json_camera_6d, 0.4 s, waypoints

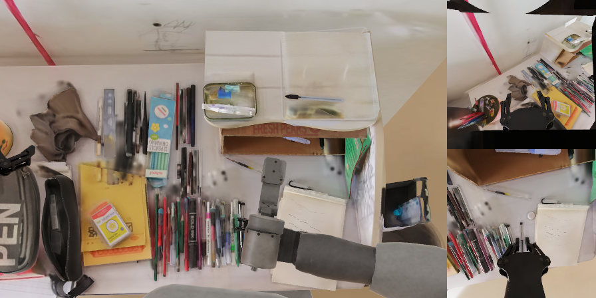R 71 155 1137, 3 3 100, 99 16 -4, 17. L -379 -15 993, 43 -50 75, 86 47 -18, 72. Camera 1159, 0 -27 -96
{"right": {"position": [0.071, 0.155, 1.137], "rotation": [0.164, -0.986, 0.025, 0.986, 0.163, -0.038], "gripper": 0.017}, "left": {"position": [-0.379, -0.015, 0.993], "rotation": [0.266, -0.721, -0.639, 0.863, 0.474, -0.175], "gripper": 0.072}}

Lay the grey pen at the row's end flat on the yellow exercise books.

{"right": {"position": [0.072, 0.158, 1.145], "rotation": [0.167, -0.986, 0.022, 0.985, 0.166, -0.043], "gripper": 0.018}, "left": {"position": [-0.379, -0.015, 0.993], "rotation": [0.266, -0.721, -0.639, 0.863, 0.474, -0.175], "gripper": 0.072}}
